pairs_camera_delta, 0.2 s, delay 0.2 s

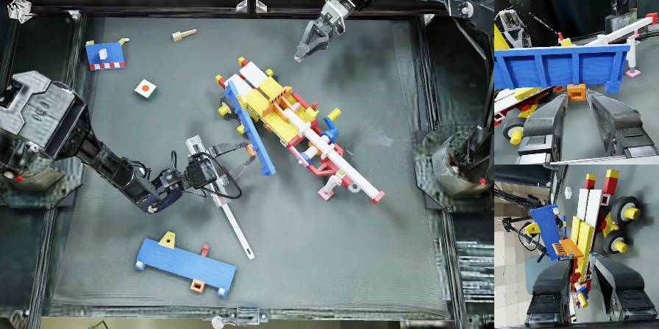R 114 -239 1012, -74 66 12, 16 1 99, 18. L -1 -25 977, 88 -42 22, 43 90 -3, 24. Camera 993, 0 -35 -93

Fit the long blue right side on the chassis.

R: position x=+0 y=+0 z=+0 rotation rx=+0.1 ry=+0.0 rz=+0.0 grip=+1 | L: position x=-6 y=-15 z=+16 rotation rx=-9.3 ry=+3.8 rz=-14.7 grip=-24
